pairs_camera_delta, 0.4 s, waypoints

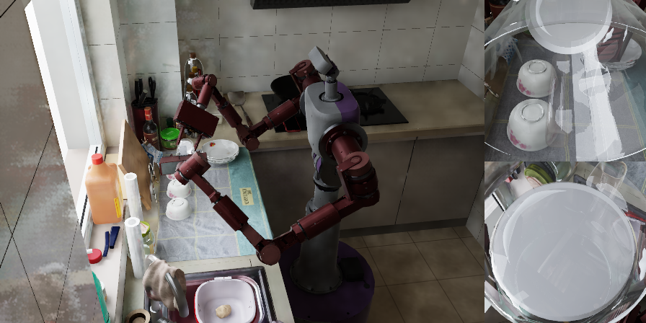R -213 -59 1822, -30 90 -33, 82 42 40, 62. L -210 -21 1770, -7 -24 97, 99 -12 5, 92. Camera 1278, 0 -83 -56

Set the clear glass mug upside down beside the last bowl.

R: position x=+0 y=+0 z=+5 rotation rx=+0.5 ry=-1.7 rz=+0.3 grip=-41 | L: position x=+3 y=+13 z=-23 rotation rx=-0.1 ry=+0.1 rz=+0.0
